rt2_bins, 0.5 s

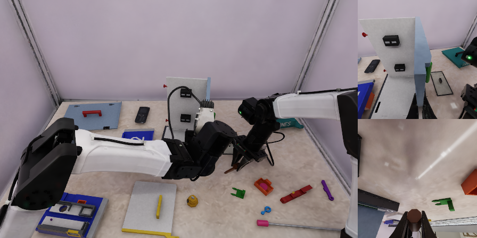R 304 -187 51, -16 39 -91, -83 -56 -9, 17. L 333 -72 197, 95 -15 -26, -15 -99 1, 6. Camera -174 19 664, 76 -2 -65, -2 -100 0

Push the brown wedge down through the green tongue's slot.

0 146 129 143 158 79 166 255 128 128 128 128 128 128 255
